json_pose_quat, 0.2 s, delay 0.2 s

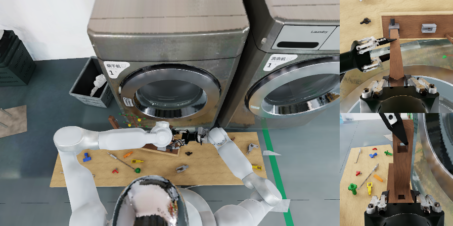R 493 -40 320, 20 85 -49, 97 -22 0, 47. L 497 -33 442, 48 -13 -87, 22 98 -3, 30. Camera 41 -41 1491, 47 1 -88, -3 -100 -2
{"right": {"position": [0.493, -0.040, 0.320], "rotation": [0.316, -0.674, -0.537, -0.396], "gripper": 0.047}, "left": {"position": [0.497, -0.033, 0.442], "rotation": [0.254, 0.102, 0.961, -0.043], "gripper": 0.030}}

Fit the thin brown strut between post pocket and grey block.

{"right": {"position": [0.487, -0.071, 0.332], "rotation": [0.308, -0.674, -0.548, -0.388], "gripper": 0.048}, "left": {"gripper": 0.000}}
